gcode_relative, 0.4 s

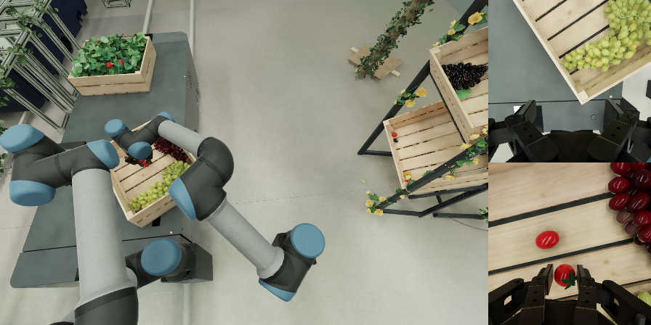R 479 429 53, 0 0 -100, 28 -96 0, 30. L 243 466 319, -1 -2 -100, -2 -100 2, 85. Camera -117 -38 1027, 48 -3 -87, -10 -99 -2

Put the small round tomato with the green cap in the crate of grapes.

T1 G91 G1 X-0.5 Y0.9 Z-4.1 A0.0 B0.0 C0.0 S0.2
